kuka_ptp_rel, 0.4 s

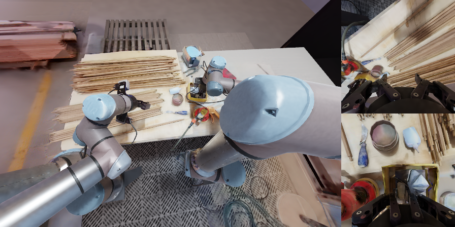R joints 72 -76 121 -135 -89 85, 497 -324 45, 0 0 -100, 98 -21 0, 32. L joints 36 -109 141 -154 -76 -21, 407 88 196, 50 -26 -82, 47 88 1, 87. Camera 92 -5 751, 37 -11 -92, -13 -99 6

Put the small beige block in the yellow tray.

R: PTP_REL {A1 -0.44, A2 -7.53, A3 -5.90, A4 13.43, A5 0.00, A6 -0.43}
R: GRIP(36.6)
L: GRIP(87.6)
